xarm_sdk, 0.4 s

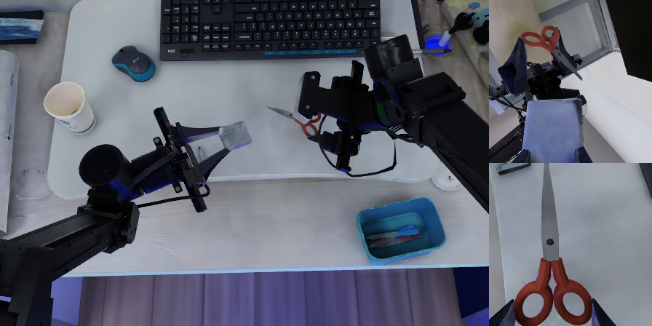R 408 -62 103, 26 63 -73, 96 -22 15, 50. L 361 82 151, 38 -92 5, 87 37 32, 29. Camera 2 1 864, 41 7 -91, -1 -100 -8
right.set_servo_cartesian([408.2, -62.0, 102.9, 168.3, -41.5, 85.2])
right.set_gripper_position(483)
left.set_servo_cartesian([361.2, 81.7, 151.3, 80.7, 71.2, 13.4])
left.set_gripper_position(277)

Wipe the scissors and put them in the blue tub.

right.set_servo_cartesian([415.2, -90.1, 114.8, 156.9, -46.0, 109.8])
right.set_gripper_position(81)
left.set_servo_cartesian([382.5, 31.4, 146.4, 80.9, 70.5, 4.9])
left.set_gripper_position(0)
